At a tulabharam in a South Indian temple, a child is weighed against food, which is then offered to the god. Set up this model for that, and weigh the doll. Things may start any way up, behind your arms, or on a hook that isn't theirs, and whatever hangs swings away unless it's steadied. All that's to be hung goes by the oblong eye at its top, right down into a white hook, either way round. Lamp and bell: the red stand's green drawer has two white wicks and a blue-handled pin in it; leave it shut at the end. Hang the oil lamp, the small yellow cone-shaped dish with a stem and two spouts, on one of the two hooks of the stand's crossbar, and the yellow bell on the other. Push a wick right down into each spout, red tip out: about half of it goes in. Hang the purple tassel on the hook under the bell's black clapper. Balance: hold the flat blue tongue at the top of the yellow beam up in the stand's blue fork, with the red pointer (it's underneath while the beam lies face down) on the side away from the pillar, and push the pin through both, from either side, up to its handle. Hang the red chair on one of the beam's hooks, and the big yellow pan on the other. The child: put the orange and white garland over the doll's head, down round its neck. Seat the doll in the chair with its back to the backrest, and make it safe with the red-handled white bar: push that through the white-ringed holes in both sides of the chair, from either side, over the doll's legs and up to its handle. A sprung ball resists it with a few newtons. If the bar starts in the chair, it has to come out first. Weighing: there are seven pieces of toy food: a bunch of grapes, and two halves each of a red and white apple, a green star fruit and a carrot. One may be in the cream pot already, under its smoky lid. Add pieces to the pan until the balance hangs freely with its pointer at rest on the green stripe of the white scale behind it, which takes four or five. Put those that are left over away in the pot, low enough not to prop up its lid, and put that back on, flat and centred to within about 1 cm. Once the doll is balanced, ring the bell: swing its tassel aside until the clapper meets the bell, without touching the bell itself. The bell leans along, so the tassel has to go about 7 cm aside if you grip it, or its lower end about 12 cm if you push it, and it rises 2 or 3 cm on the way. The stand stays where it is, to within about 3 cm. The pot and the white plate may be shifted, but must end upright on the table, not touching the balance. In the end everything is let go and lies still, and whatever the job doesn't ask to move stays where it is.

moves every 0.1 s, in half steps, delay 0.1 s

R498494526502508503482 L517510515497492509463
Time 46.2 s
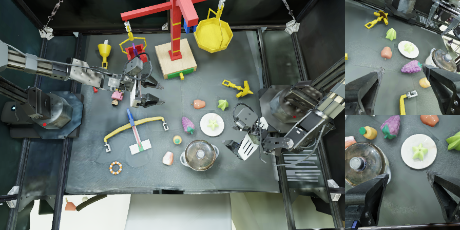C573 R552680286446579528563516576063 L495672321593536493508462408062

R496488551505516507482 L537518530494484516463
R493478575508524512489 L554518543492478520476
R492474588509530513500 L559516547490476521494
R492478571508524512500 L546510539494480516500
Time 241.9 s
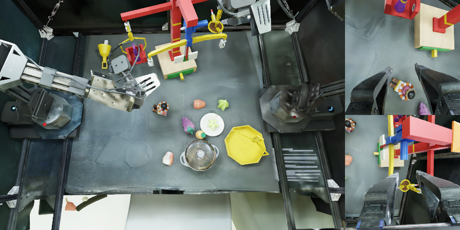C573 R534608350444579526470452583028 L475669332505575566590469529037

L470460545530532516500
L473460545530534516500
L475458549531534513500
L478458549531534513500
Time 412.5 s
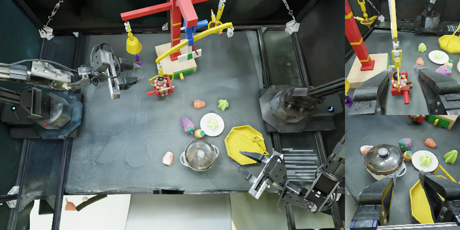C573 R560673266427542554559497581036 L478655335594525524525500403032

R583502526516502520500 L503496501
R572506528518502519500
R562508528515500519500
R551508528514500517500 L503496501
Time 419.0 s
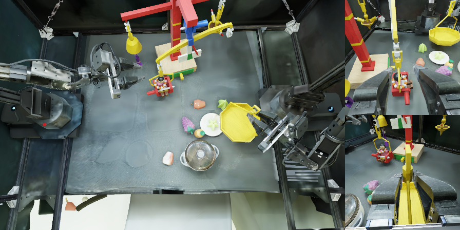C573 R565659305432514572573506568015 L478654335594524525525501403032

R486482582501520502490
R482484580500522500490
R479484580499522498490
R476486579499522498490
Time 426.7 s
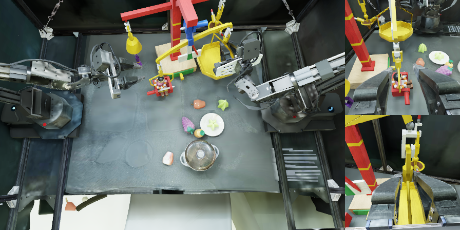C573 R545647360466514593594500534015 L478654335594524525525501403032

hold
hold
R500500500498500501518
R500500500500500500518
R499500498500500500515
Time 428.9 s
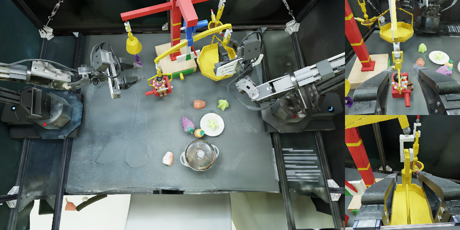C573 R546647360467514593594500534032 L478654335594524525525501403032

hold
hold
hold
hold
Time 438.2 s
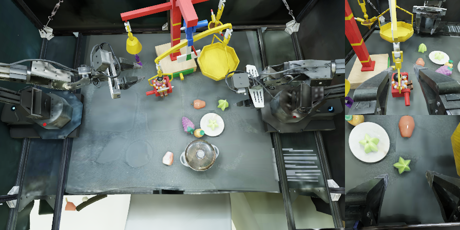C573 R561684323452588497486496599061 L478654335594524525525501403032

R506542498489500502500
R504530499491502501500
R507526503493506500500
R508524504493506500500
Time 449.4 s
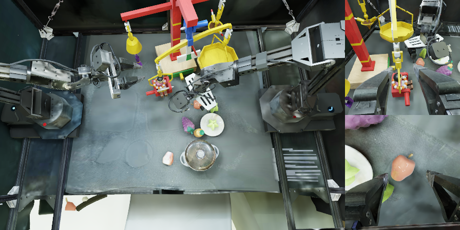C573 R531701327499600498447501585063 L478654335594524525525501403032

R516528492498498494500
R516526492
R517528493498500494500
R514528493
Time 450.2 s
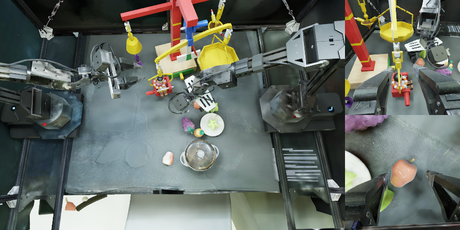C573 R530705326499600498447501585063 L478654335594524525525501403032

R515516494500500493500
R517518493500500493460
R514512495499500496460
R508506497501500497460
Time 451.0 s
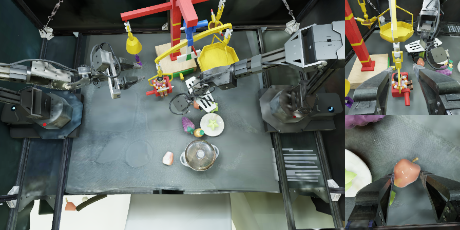C573 R532706326501600498447502585042 L478654335594524525525501403032

R502504496
R501502497
R502502496
R503504498
R502502496
R503504498
R502502496
R503504498
hold
R503504498
R503504498
hold
R500484500
R500466500
R497436499498500504490
R484408501499500513490
R471380500500500524490
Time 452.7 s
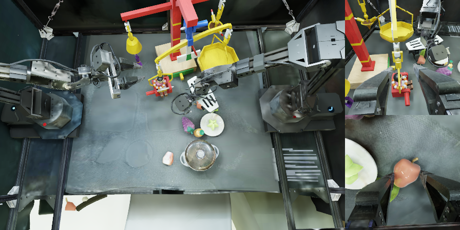C573 R535701325504600496448505585042 L478654335594524525525501403032

R467362501499502534490
R470350499498504543490
R476348497497504546490
R496350505494506545490
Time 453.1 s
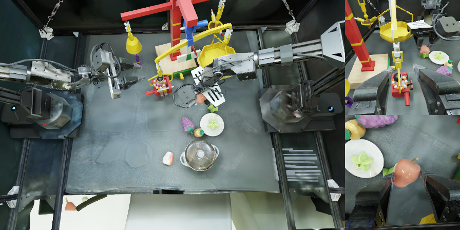C573 R532680323485599494449497586042 L478654335594524525525501403032

R517358515492508542490
R547374533489510537490
R570394542485512532490
R577420542486512526490
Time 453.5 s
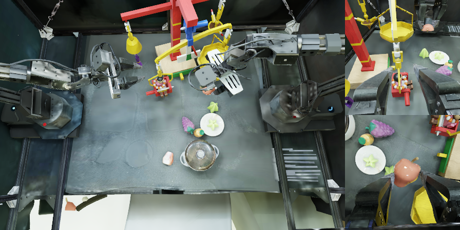C573 R539659326465593489453493588042 L478654335594524525525501403032

R575442536487512523490
R571454529489508522490
R543470521493508514490
R546478517491506518490
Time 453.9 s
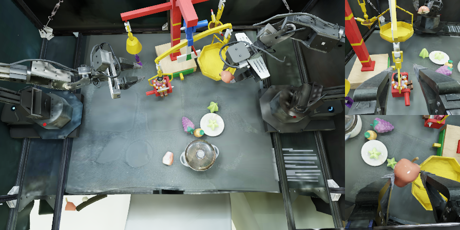C573 R551651331454588485458494591042 L478654335594524525525501403032

R557482512487502523490
R558484518487506523490
R538494527482506527490
R520508530478500532490
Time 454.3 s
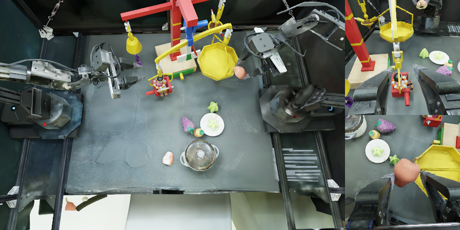C573 R561650333444580477457495590041 L478654335594524525525501403032

R503514554474502537490
R493516568471504539490
R489518580473508538490
R490516584477510537490
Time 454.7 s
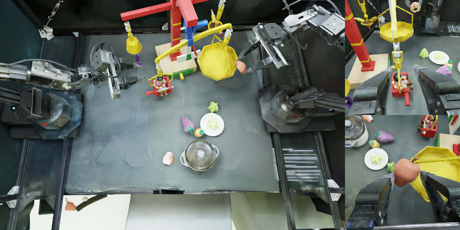C573 R561654342429562467457499590041 L478654335594524525525501403032

R493512565483510528490
R498510557487512523490
R500510553490512521490
R503510551492512520490
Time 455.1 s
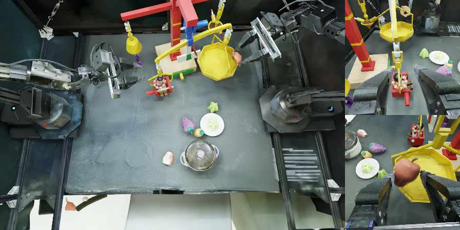C573 R560658352419548465461501592041 L478654335594524525525501403032

R505508543492510517490
R505506535495508513490
R504504531495506511490
R504502527498506508490
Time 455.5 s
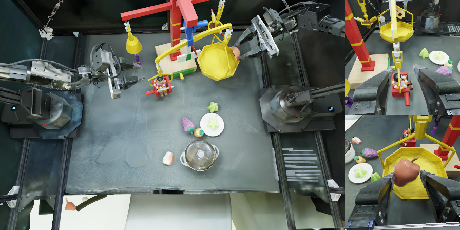C573 R560660357414540467465502594041 L478654335594524525525501403032

R505500525500506507490
R504500524500506507490
R506500523499506506490
R505500521499506506490
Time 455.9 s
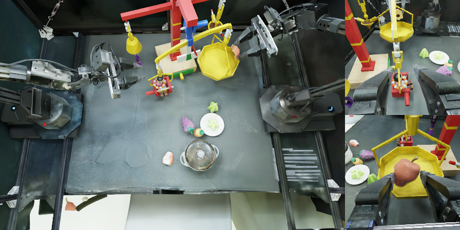C573 R560661359413537468466502594041 L478654335594524525525501403032

R505498521500504507490
R504496517501504504490
R505494514
R502494511
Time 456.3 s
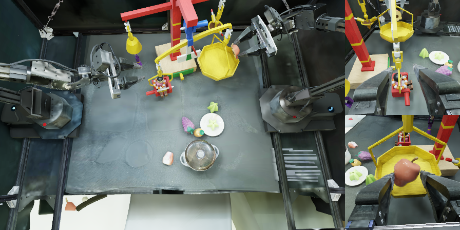C573 R560662361412535469467502595041 L478654335594524525525501403032

R503494512
R503494512
R502494511
R500496507
R501496504
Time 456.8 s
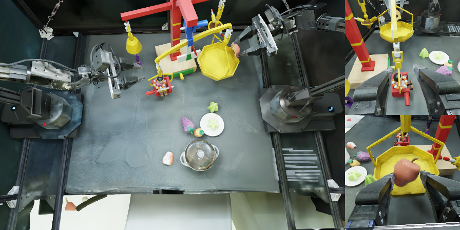C573 R561661362411535470469502595041 L478654335594524525525501403032

hold
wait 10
R487502495499498503490
R474502486497498507490
R457506476497496509490
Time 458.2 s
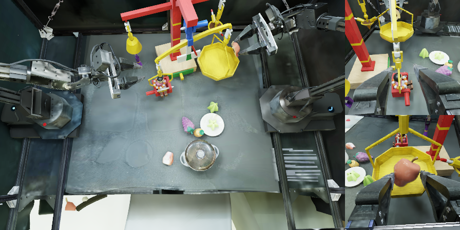C573 R559661362410533471469500595041 L478654335594524525525501403032

R447512466493496512490
R442514465494496509490
R442516465495496506490
R459512472495498503490
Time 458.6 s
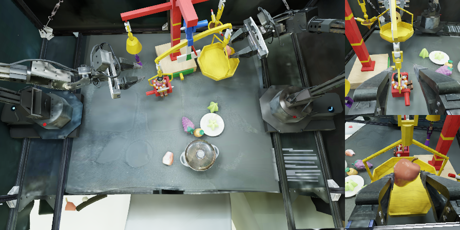C573 R550661358409527468467499594041 L478654335594524525525501403032

R463512474
R465512478
R464512476
R473520478
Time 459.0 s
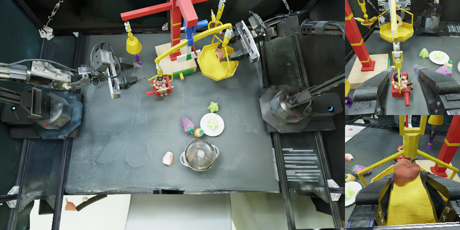C573 R544662356409526468467499594041 L478654335594524525525501403032

R482524484
R488526486
R490522485
R494518485
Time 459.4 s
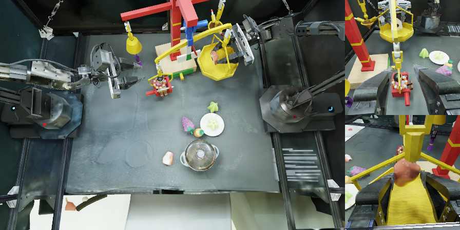C573 R541665355409526469467499594041 L478654335594524525525501403032

R497518485
R497518485
R497520485
R499522484
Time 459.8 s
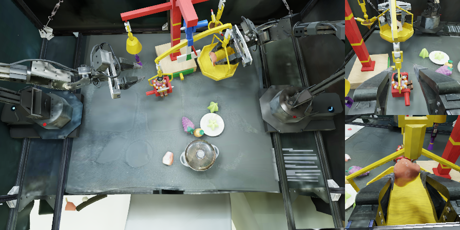C573 R540666355409526469467499594041 L478654335594524525525501403032

R500518486
R500514486
R500508486
R501508487
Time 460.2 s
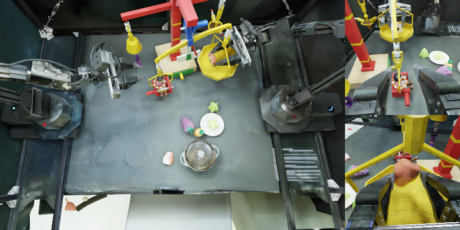C573 R540667355409525469467499594041 L478654335594524525525501403032

R501510487
R501508487
R501508487
R500504493
R501502497
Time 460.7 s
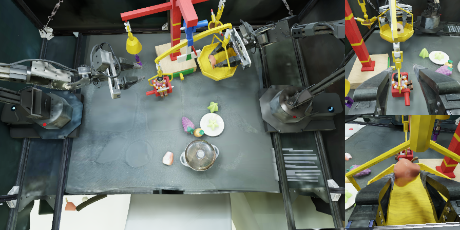C573 R540668353409526468467501594041 L478654335594524525525501403032

hold
R502502499500500500514
R500500500500500500510
R500500500500500500509
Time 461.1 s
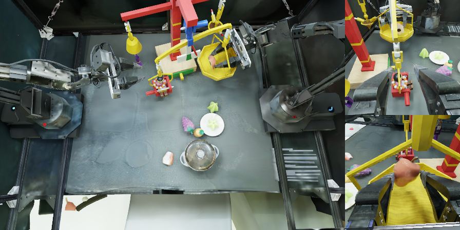C573 R540668353409526467466501594051 L478654335594524525525501403032

hold
hold
hold
hold
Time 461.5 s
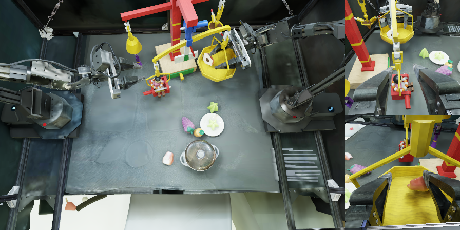C573 R540668353409526467466501594051 L478654335594524525525501403032

hold
hold
hold
hold
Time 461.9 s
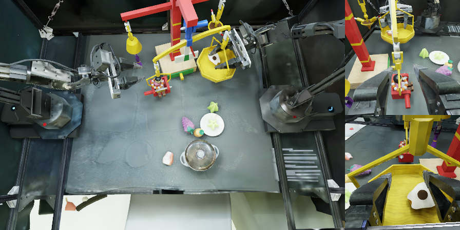C573 R540668353409526467466501594051 L478654335594524525525501403032

hold
hold
hold
hold
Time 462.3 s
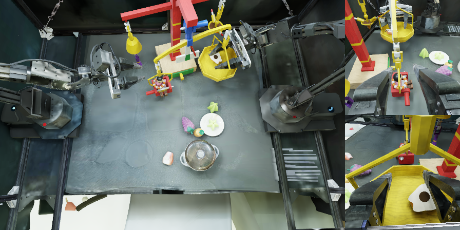C573 R540668353409526467467501594051 L478654335594524525525501403032

hold
hold
hold
hold
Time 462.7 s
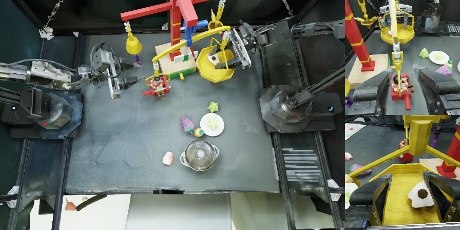C573 R540668353409526467467501594051 L478654335594524525525501403032

hold
hold
hold
hold
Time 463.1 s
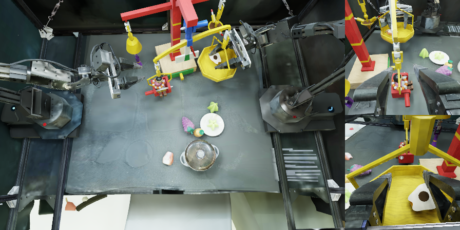C573 R540668353409526467467501594051 L478654335594524525525501403032

hold
hold
hold
hold
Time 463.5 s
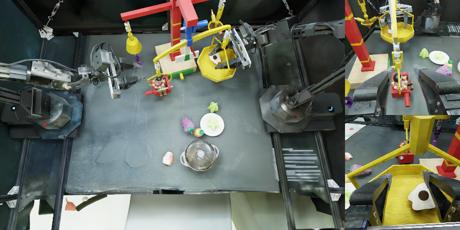C573 R540668353409526467467501594051 L478654335594524525525501403032

hold
hold
hold
hold
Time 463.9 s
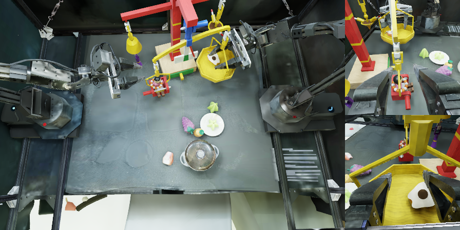C573 R540668353409526467467501594051 L478654335594524525525501403032

hold
hold
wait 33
R503484501
R507470503
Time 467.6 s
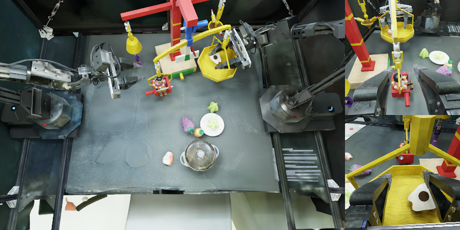C573 R540668353409526467467501594051 L478654335594524525525501403032

R531464510
R557464519
R577476527
R582486529
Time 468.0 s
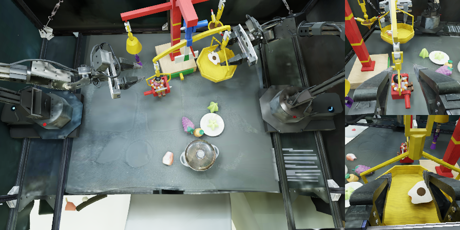C573 R547663355409526467466501594051 L478654335594524525525501403032

R579494524
R566490487506496484500
R551488453510492472500
R529490451509492474500
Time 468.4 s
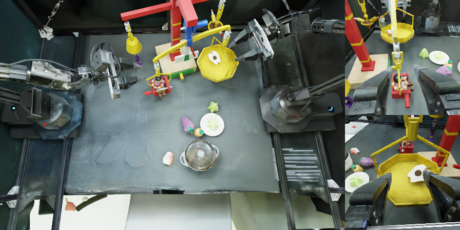C573 R559661355412533466465501594051 L478654335594524525525501403032

R523500441510494472500
R518504427512496465500
R512508412517494462511
R510512411519492460511
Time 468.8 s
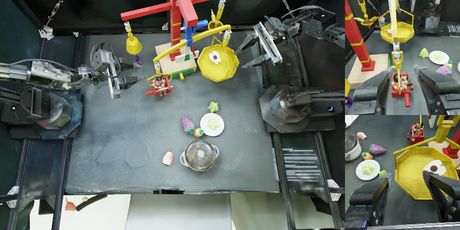C573 R562659345421552468462500593055 L478654335594524525525501403032

R508518419522488461507
R508520429524484464500
R504518446526482468500
R502514460529480471500
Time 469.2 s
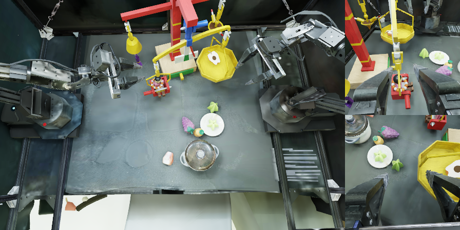C573 R563661331438572470454497589062 L478654335594524525525501403032

R495512472531480471500
R492512474531480471500
R484518470530482470500
R479526469529482468500
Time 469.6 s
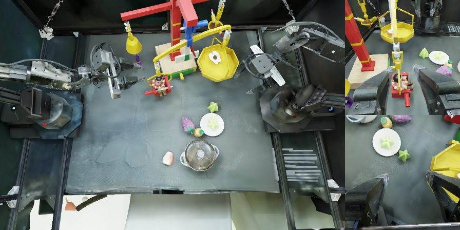C573 R563663325455586477443493582062 L478654335594524525525501403032

R478538474529482468500
R479544483532482469500
R476550492534484472500
R471554496535484474500
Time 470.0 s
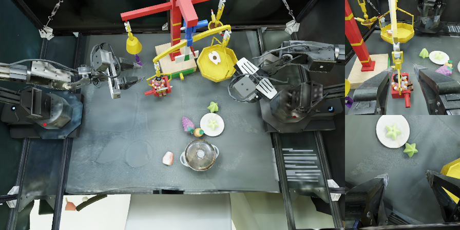C573 R560671320476596488433492574062 L478654335594524525525501403032

R456558499530482477500
R447558500523482480500
R451548502516486484500
R461544507509488489500
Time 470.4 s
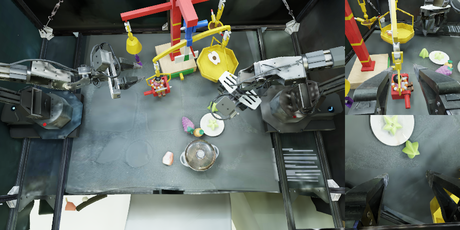C573 R554681319492600501425493566062 L478654335594524525525501403032

R471540510503488491500
R476536511500490493500
R479528512498492494500
R483516511
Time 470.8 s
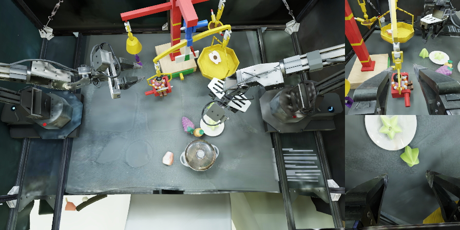C573 R551688319499600501420498560062 L478654335594524525525501403032

R486512512500498500500
R488514511499496498500
R489514512
R489510512498498501500
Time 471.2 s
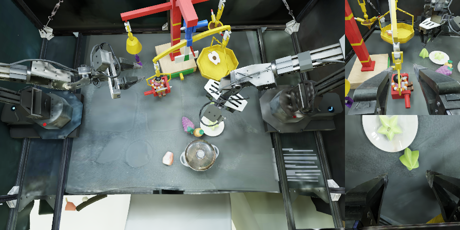C573 R550691320501600500418501558062 L478654335594524525525501403032

R490510510498498501500
R490510510500498500500
R490508510500498500500
R491506511
